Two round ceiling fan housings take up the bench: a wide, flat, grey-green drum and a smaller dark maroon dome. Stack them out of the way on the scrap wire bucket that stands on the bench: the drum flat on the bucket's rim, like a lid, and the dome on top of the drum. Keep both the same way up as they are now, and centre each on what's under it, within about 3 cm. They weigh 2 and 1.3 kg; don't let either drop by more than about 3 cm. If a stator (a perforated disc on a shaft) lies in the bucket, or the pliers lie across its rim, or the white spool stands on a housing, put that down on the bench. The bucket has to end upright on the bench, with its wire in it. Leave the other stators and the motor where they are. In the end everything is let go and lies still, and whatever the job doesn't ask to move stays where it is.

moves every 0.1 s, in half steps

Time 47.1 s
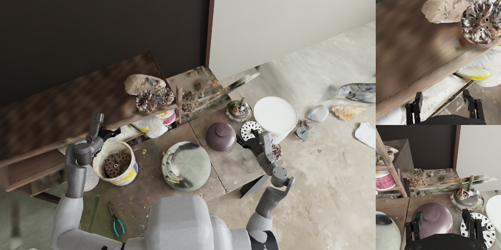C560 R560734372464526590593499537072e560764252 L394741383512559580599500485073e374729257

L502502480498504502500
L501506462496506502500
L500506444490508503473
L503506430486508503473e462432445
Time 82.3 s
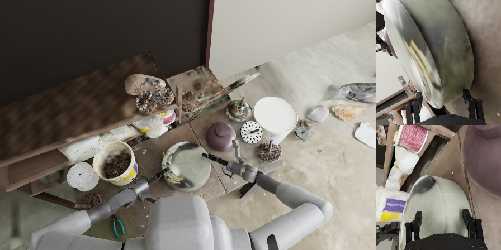C560 R515786364421534551551582525073e610715281 L460787338559554560449583476073e366712253

R492498495 L506494498500500498500
R498500498500500500500 L500496500
R504502500 L496500502
R502504500 L496502506
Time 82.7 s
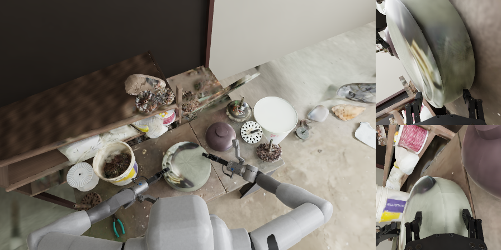C560 R516786364421533551551583525073e610715281 L460786338560553560450583477073e366711253

R500508500 L495504510
R496508496 L499502508
R494504496 L503500508
R494502496 L504498506
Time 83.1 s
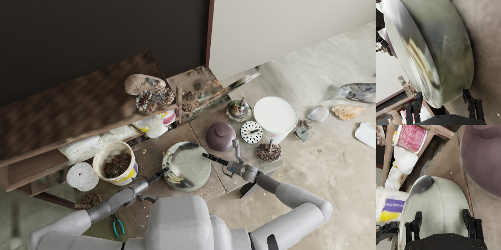C560 R516786364421534551551582525073e610715281 L460787339560553560450583476073e366712253

R492500495 L504496504
R490500493 L506494504
R489500491498498502500 L508492503
R487498489 L510490503
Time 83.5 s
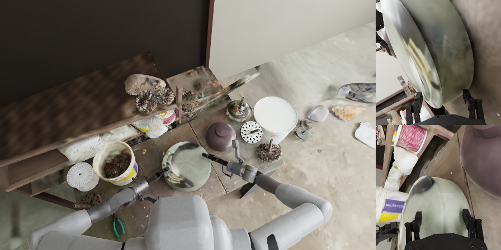C560 R515786364421534552551582524073e610715281 L460787339559554560449583476073e366712254

R483498487498496504500 L512488503502502498500
R481496487498494504500 L514486503
R477496484498494504500 L516484503504502496500
R477496484498494504500 L516486503504502496500
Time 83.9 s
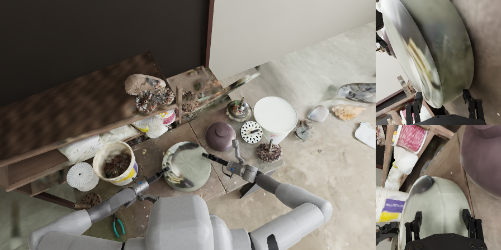C560 R515786364421534551551582524073e610715281 L460787339559554560449582476073e366712254

R477496484498494504500 L516486503504504496500
R477496484498496504500 L516486503504504496500
R477496484500496504500 L514486503
R477496484500494504500 L514486503
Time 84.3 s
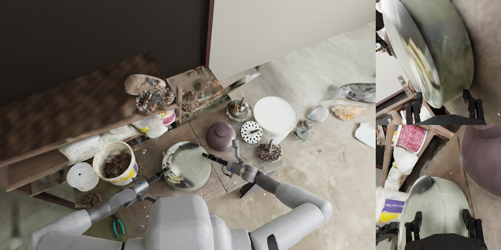C560 R515786364421534552551582524073e610715281 L460787339559554560449583476073e366712254

R477496484498494506500 L514486503
R477496484498494506500 L514486503
R477496484498496504500 L514486503
R477496484498496504500 L514486503
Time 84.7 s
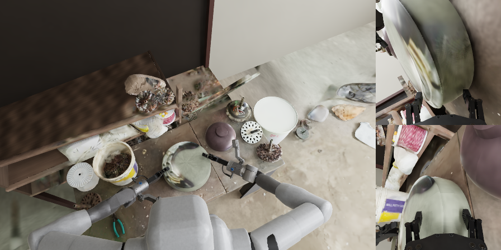C560 R515786364421534552551582524073e610715281 L460787339559554560449583476073e366712254

R477496484498494504500 L514486503
R477496484498494504500 L514486503
R477496484498494504500 L514486503
R477496484498494504500 L514486503
R469490480500492506500 L522478504504504494500
R462486477499490508500 L528470504505506492500
R454482472499488510500 L532464506507506490500
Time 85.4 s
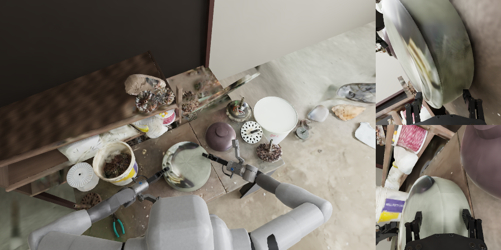C560 R515786364421534551551582525073e610715281 L460787339559554560449583476073e366712254

R444478468497488512500 L537458509507508490500
R439476463497486512500 L539456509509508489500
R433476457497484512500 L543452509509508489500
R433468459497484512500 L541446509509508489500
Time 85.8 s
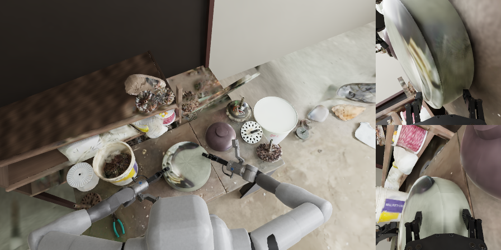C560 R515786365421534551552582524073e610715281 L460787339560554559449583476073e366711253

R435462459497484514500 L539440509511508489500
R433448459497484514500 L535428513511506491500
R433438463499486514500 L535418515511506491500
R426426468501486514500 L531408516511508489500
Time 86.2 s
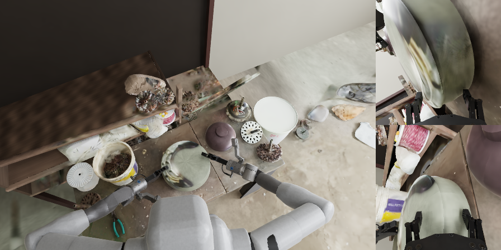C560 R514783364421535551552582524073e611713281 L458783339560555559449582475073e366709252

R422420470499486514500 L527404516511508489500
R418414470499484514500 L521402516511508491500
R416412470501484514500 L519404515511508491500
R414412469501484514500 L519406515511508491500
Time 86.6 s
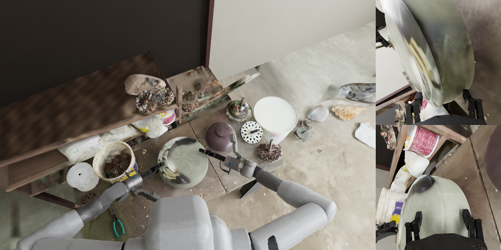C560 R510773366421535551552582523073e611711281 L454773341560555559449582475073e364704248

R414414467501484512500 L517408513511508491500
R414414465501484512500 L517408511511508491500
R415414463501484514500 L517408511511508491500
R417414462501484514500 L517410509511510491500
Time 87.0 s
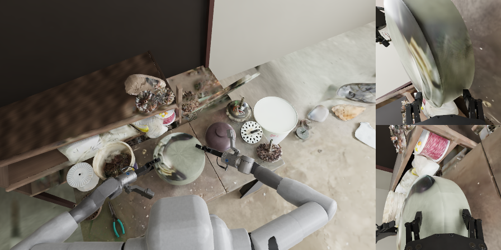C560 R506765368421535551552582523073e611709282 L450764343560554559449582475073e364700244

R417414460501484512500 L517412507509510491500
R417414456501484512500 L518412503509508491500
R419412454501484512500 L518412501509506491500
R419414452501482512500 L518414499509508491500
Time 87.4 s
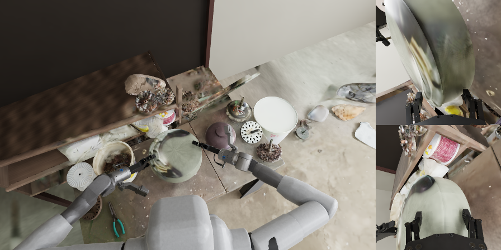C560 R502756368422536551552582523073e611708283 L446755344560554559450583475073e364697239

R419414452501482512500 L518416497509508491500
R420416450501482512500 L518418495509508493500
R420418448501482512500 L519420493509508493500
R420420448501482512500 L517422493509506491500
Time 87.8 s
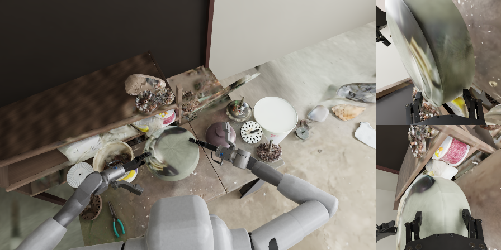C560 R498746368422536551552582522073e611706284 L441744343560554559450583476073e364694234

R420420448503480512500 L515424493509506493500
R418424448503480512500 L515428493507506492500
R416426447501480510500e484516523 L513430493507506492500
R414430447501480510500e480520527 L511436493507506492500
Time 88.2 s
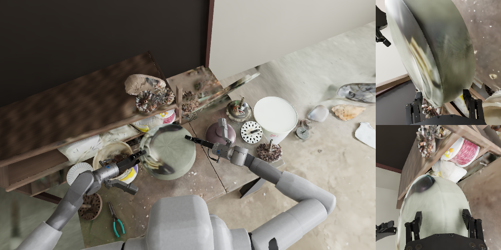C560 R494739368421536550552582524073e610706286 L438737342559554559450583475073e365692229

R412432447501480512500 L506438494509506491500
R410440445499480512500 L502442494509504491500
R408438447501478512500 L502442496507504490500
R408440449501478512500 L502444498507504490500
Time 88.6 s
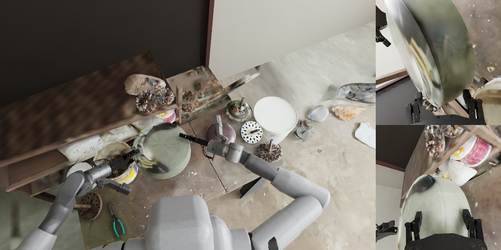C560 R487733368420535548551582525073e607708290 L432732341559554561450583474073e366690224

R407444451501480512500 L502448500509504493500
R406448449501480510500e461530537 L500452498507504492500
R404448449501480510500e457534539 L500454498507504490500
R404452449501478512500 L500456500507502490500
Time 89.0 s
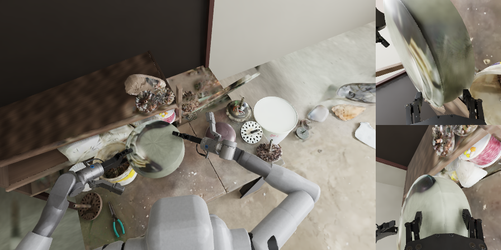C560 R478729369419535546551582527073e601712296 L423729341556554562451583473073e367689220

R406456449499478512500 L502454500507502490500
R406454449501478512500 L504454498509504491500
R404454447501478510500e449528536 L502456498509504491500e505488490
R404456445501478510500e447532534 L502458500509504489500e505488492
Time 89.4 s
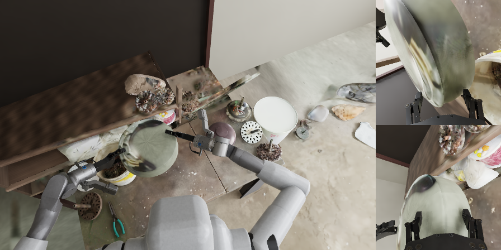C560 R471728370417535544550582529073e596714301 L417727340554554564451582472073e368688218

R406456445499478512500 L502458500507504488500
R406458443499478512500 L502460498507504490500
R404454443499478512500 L502458500509504491500
R404456441499478510500e442526530 L502460500509502489500
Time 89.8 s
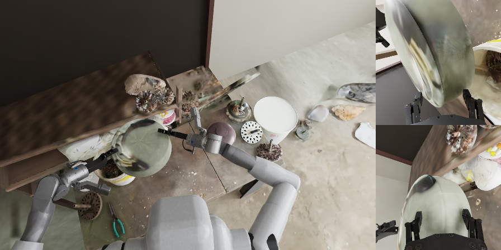C560 R461726371416535541549582530073e588717306 L408725339552554566452583470073e369686215

R404456439501478510500e438530525 L504460500509502489500
R405458437499478512500 L502462498509504491500
R405460435499478512500 L502462498509504489500
R405460435499478512500 L502464498509504489500
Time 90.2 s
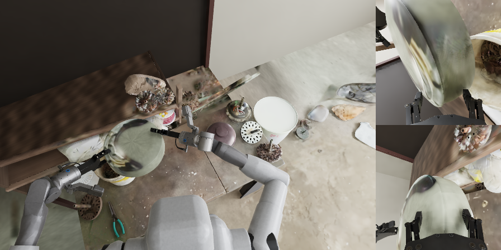C560 R454725371415535539548582531073e581720309 L402724338550554568453583469073e370685212

R403460432499478512500e436522519 L502466500509504491500
R403462430501478510500e435526517 L502468500509504491500
R403464428499478512500 L502470500509504489500
R403470426497478512500 L502474500509504489500
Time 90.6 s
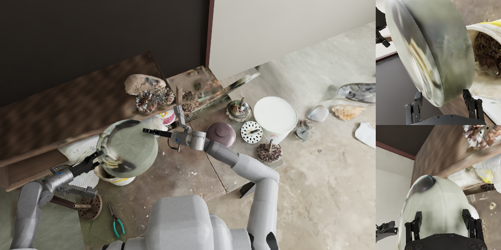C560 R444726371414535536547582533073e572724312 L393725336548554569454583467073e371684210

R403472426499478512500 L500474500509506489500
R403472424499478512500 L500476502511506489500
R405470425499480512500e439520507 L502478504511504491500
R406472423499480514500e440522503 L504482504509506489500
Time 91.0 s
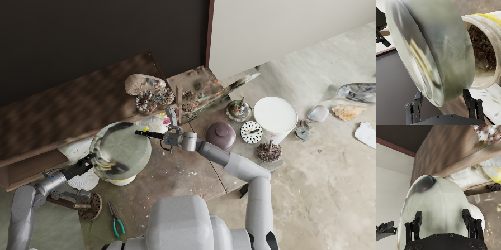C560 R435729370413535534547582534073e564725314 L385727334546554570455583466073e372685209

R408478421497480514500 L504484504509508489500e496518506
R410482421499480512500 L504486506511506489500
R411484425499480512500 L507486509511506489500
R419488430497482512500 L509488509511506489500
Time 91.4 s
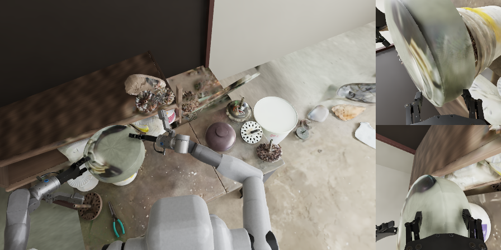C560 R427733368413536533546582535073e557727314 L377732331545554571455583465073e372686209

R427490432499484512500 L507492509511506491500
R437484437499484512500 L519488511509508491500
R444480440497484512500 L527482514509508491500
R452476442499486512500 L533478519511508491500
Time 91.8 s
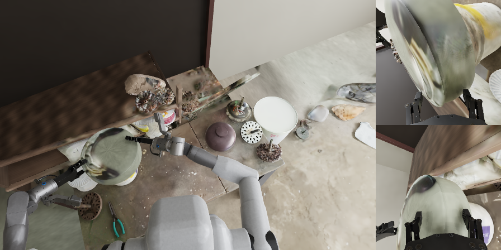C560 R422737367413536533546582535073e554728314 L373736330545554571455582465073e372687209

R454478440499484512500 L535480517511508491500
R464478451497488510500 L527482512509506493500
R473478462497490508500 L521480510506504494500
R476480466499492508500 L517484507504502496500
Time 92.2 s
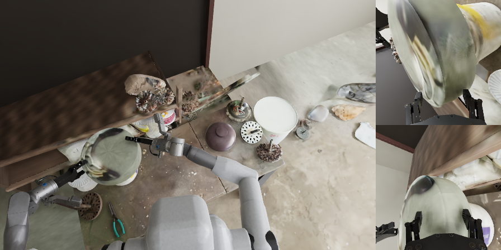C560 R422738367412535533546582535073e553729314 L373737330545554571455583466073e372688209

R476480466499492508500 L519484507504502494500
R480482472500494506500e498492504 L516486505504502496500
R484484477498494504500e498490506 L512488505
R488486479500494504500 L510490505502502498500e500488504
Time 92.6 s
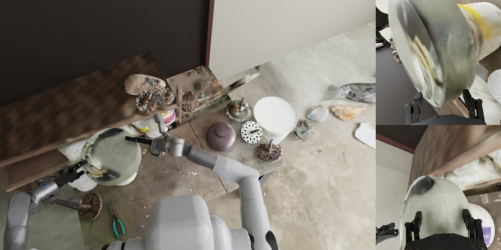C560 R422738367412535533546582534073e554728314 L373737330544554572456583466073e372687208

R489488483500496504500 L508492503e500486502
R491490487 L504494500502500500500
R493492491500498502500 L502498500
R494492494 L500498500500500500500
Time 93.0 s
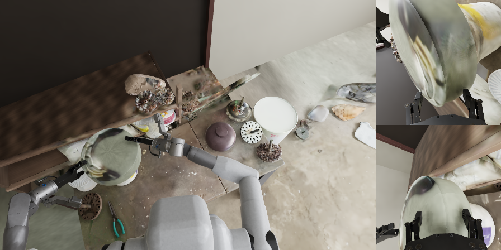C560 R422738367412535533546582534073e554728314 L373737330544553572456583466073e372686208

R494492494
R494492494
R495494492
R495494492
R494494494
R494494494
R494494494
R496496494
R496496494
R496496496
R496496496
R496496496
R496496496
R496496496
R496496496
R496496496
R496496496
R504492500 L487494489
R512488507 L473486480
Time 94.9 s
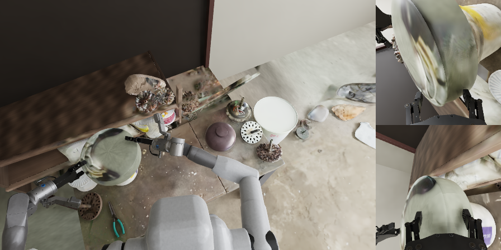C560 R422736366412534532545583535073e555727314 L372736328546553572456583466073e372686208

R525482520 L458484467502498500500
R536484533 L453484458504500498500
R555490544 L472504450511502489500
R565492543500504494500 L492520447519504481500
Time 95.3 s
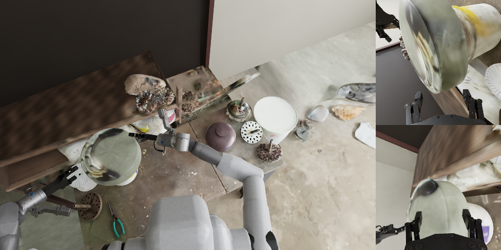C560 R428732370411534530543583535073e559725315 L367734320550545574460588474073e374688204

R573498540503504490500 L514536445520506475500e509516481
R578502536505502488500 L526540450520506473500e505500490
R554508526503502492500 L515538463507504484500
R548510524503504492500 L521534467503504486500
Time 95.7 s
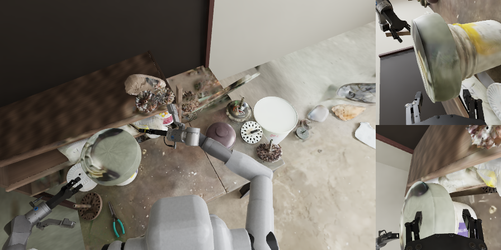C560 R439731374412537530547580537073e567723314 L372739312560527575473595488073e375690203

R555512518505500490500 L539532465507506483500
R560512525505502490500 L541540463506506480500e493480514
R556512524505504492500 L547536465501506482500e491472519
R555514520505502490500 L557546464495508484500
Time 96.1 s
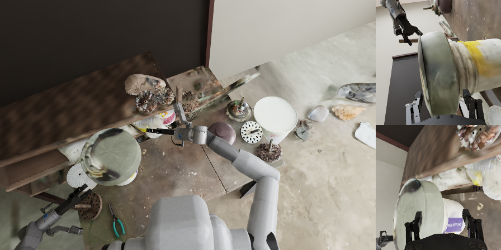C560 R447733375413540530550577540073e573721313 L380743307565515574484598494073e374688204

R558516522507502490500 L561540465495508484500
R541510519504502494500 L538528477497506490500
R541514517505502492500 L539524483495504492500
R549516518507502490500 L555528484491504489500
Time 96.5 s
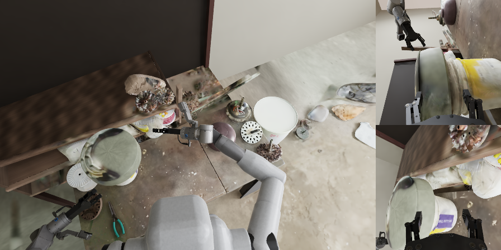C560 R456734377415543531552573544073e578720311 L391749303570510570494599492073e373688206

R558520522507502490500 L566532481489506485500e493490516
R539516517502502494500 L541522487493504491500e493492516
R541518517505502492500 L543524491490504493500
R551520518507500490500 L556528496487502491500
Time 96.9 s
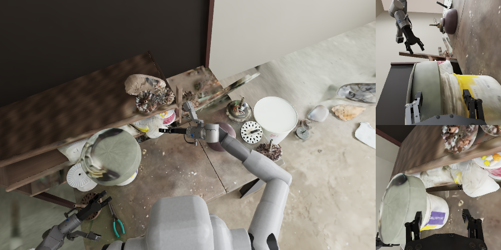C560 R463736378416545531554569548073e583718309 L402754302573509568501599486073e372687208

R560522523507502488500 L569532495483504489500
R541516517505504492500 L543520493490504493500
R539516515505502492500 L542520499488502495500
R549520516507500490500 L554528508482500495500e488490527
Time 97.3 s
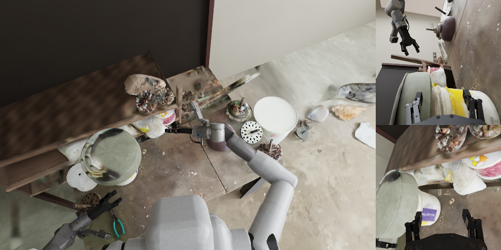C560 R469738379417547531556566551073e586717308 L410758302574511566505597478073e371687210

R560524523509502489500 L568528509481502491500e485492537
R543518519505504492500 L544520501486502495500
R541520515505502492500 L542518507486500497500
R551524516507500490500 L551526520480498494500
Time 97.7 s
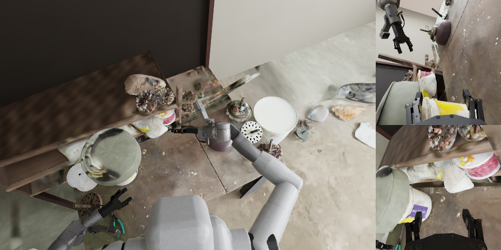C560 R478740381419549532558560555073e591715305 L422763306574516565511593465073e368687216

R561526521509502489500 L563526521479500492500
R563528521509502487500 L560528523474500494500
R567528519509500487500 L560526525472498494500
R559524518507502488500 L551520520480498496500
